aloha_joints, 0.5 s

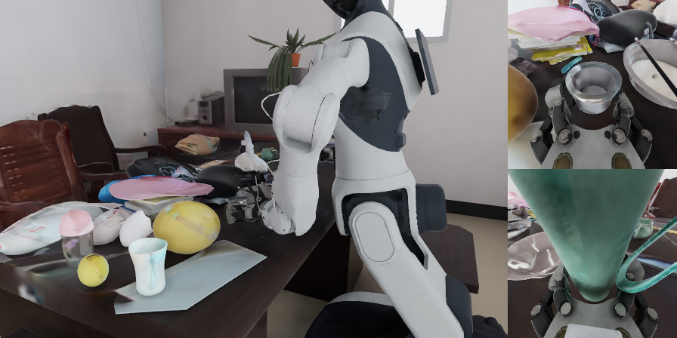R joints -105 -6 41 -94 -33 0 -66, 292 -364 109, 86 50 -7, 50 -87 0, 89. L joints 88 -18 -20 -103 33 20 51, 286 278 72, 89 -41 -22, -42 -91 0, 71. Camera -256 1226 493, 44 -86 -26, -89 -46 0
[1.528, -0.316, -0.356, -1.802, 0.570, 0.346, 0.884, 0.59, -1.833, -0.101, 0.712, -1.645, -0.570, -0.008, -1.154, 0.73]

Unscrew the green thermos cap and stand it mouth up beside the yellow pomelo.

[1.526, -0.359, -0.352, -1.746, 0.582, 0.333, 0.890, 0.25, -1.819, -0.143, 0.713, -1.604, -0.598, -0.023, -1.145, 0.40]
